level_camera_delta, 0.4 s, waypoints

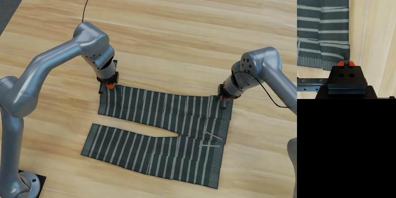R 270 840 363, 1 99 14, 13 -14 98, 12. L -138 845 416, 1 100 10, 12 -10 99, 12. Camera 918, 0 92 39, 100 0 0

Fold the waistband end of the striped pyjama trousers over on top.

R502512511500500500488 L502510511500500500488
